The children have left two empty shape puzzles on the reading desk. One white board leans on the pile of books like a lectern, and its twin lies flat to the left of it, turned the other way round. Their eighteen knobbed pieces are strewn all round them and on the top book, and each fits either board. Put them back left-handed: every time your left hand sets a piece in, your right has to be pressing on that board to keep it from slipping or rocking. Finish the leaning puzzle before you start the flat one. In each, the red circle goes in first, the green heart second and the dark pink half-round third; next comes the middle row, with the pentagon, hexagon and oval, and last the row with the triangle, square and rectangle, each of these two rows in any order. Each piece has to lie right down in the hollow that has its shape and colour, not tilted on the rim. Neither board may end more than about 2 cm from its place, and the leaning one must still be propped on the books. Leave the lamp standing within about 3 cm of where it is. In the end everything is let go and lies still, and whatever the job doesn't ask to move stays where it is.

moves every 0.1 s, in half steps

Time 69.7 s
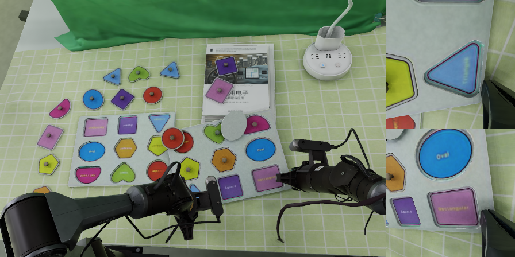C565 R533706305462589527592538503001 L469708284501600501515501401000

R497504496 L495502526498506502500
R497504496 L495502524498506502500
R497506496 L495502526498506502500
R497506496 L495502526498506502500
R497504495 L495502526498506502500
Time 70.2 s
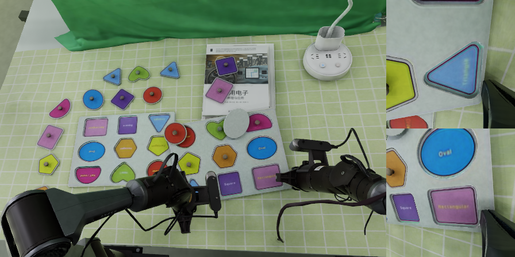C565 R533706306463588528592538503001 L468708288501600501509501400000

R497504495 L495502526498506502500
R497506495 L495502526498506502500
R497504495 L495502526498506502500
R497504495 L495502526498506502500
R497504495 L495502526498506502500
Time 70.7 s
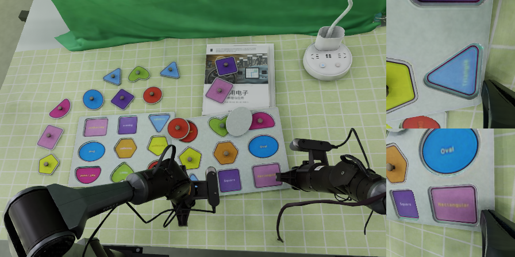C565 R533706306463588528592538502001 L468708292501600501503501400000

R497506495 L495502527498506502500
R497504495 L495500527498506502500
R497504495 L495500527498506502500
R496504493 L495502527500506502500
R496504493 L498502521
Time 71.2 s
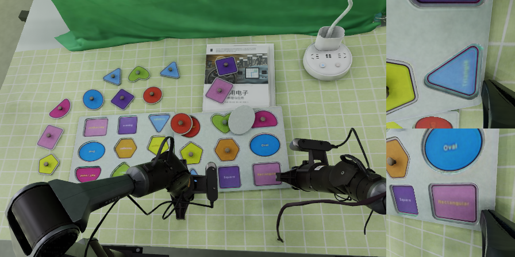C565 R533706306463588528592538503001 L467708296500600501498501400000

R496504493 L499502515
R496504493 L498502513
R496504493 L498502513
R496504493 L498502511
R496504493 L498502511
R496504493 L500500508
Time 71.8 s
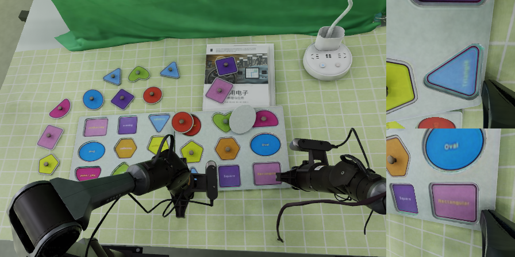C565 R533706306463588528592538503001 L467708297500600501498501400000

R496504493 L499500506
R496504493
R496504493
R496504493
R496504493
R496504493
R496504493 L499500504
R496504493 L500500508
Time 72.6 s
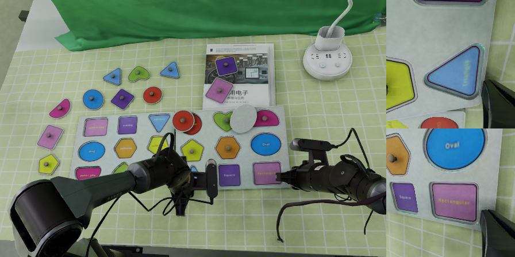C565 R533706306463588528592538503001 L467708298500600501498501400000

R496504493 L501500514
R496504493 L501500516
R496504493 L501500516
R496504493 L501500514
R496504493 L500500512
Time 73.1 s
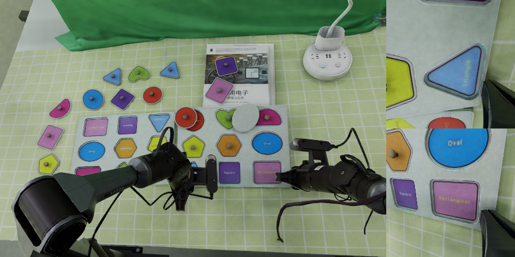C565 R533706306463588528592538503001 L467708301499600501497501400000

R496504493 L502500510
R496504493 L501500506
R496504493
R496504493 L501492496
R496504493 L502486489
R496504493 L502466487
